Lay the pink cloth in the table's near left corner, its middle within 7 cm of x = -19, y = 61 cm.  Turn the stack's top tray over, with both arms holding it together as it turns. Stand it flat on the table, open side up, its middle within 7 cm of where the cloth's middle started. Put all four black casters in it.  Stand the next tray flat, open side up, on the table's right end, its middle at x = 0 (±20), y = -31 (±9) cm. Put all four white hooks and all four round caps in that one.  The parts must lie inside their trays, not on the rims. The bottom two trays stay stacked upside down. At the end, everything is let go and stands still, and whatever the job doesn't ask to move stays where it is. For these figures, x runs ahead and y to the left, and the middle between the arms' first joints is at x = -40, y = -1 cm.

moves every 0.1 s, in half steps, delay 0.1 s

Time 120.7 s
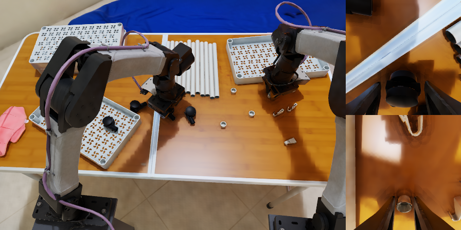C560 R573675370499600501532501405017 L486674356501600501562499578038

R500500500500500500485 L500498500500500500463
R500500500500500500485 L500498500500500500463
R500498500500500500485 L499498502500500500463
R502480501
R502460504
R505436519504494501490 L500486500
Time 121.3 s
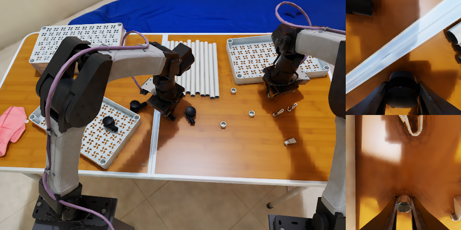C560 R573675369499600500532501405017 L486674356501600500562499578037

R508412537510488500490 L500474500
R512404546513486500490 L502462501
R520412552514480498490 L489438504504506498490
R523428554514476498490 L478416505505510497490
R523448552512474497490 L471406505505512497490
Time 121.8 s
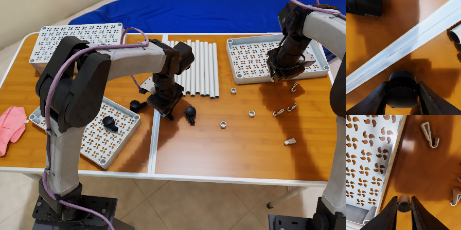C560 R575658380498599510541510409017 L484671355498600497563503578037

R523478552512470494490 L455404505507522495490
R521504550511466493490 L443414503507532495490
R518516548509468492490 L440432498505534497490
R522512566517464491490 L429454492504542498490
R524504583524460489490 L423470487503550500490
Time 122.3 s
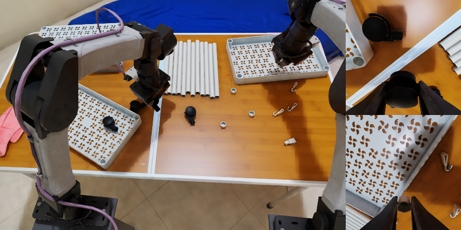C560 R578656388498599517557515419017 L473658357500600499572501570037

R526500595531458487490 L418480491504558498490
R528502599532458485490 L418480496507560498490
R522526584527466486490 L422480499508564496490
R518546571522474489490 L425480504511564496490
R512568553516484492490 L425482507512566494490
